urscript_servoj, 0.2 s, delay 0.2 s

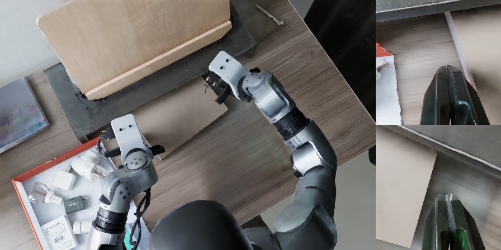R joints -43 -41 9 9 19 64 33, 351 -214 41, 51 23 -83, 41 -91 -1, 0. L joints -48 19 -31 -2 -82 52 69, 331 31 44, 62 -8 -78, -13 -99 -1, 0. Camera 90 13 975, 22 -11 -97, -46 -89 0
servoj([-0.7502, -0.7178, 0.1569, 0.1549, 0.3376, 1.1155, 0.5782]) # right
rq_move(255) # right
servoj([-0.8340, 0.3389, -0.5429, -0.0313, -1.4237, 0.9047, 1.1959]) # left
rq_move(255) # left

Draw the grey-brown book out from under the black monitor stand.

servoj([-0.7819, -0.6493, 0.1951, 0.2898, 0.2977, 1.0159, 0.5595]) # right
servoj([-0.8536, 0.3266, -0.5907, 0.1022, -1.3098, 0.8352, 1.0387]) # left
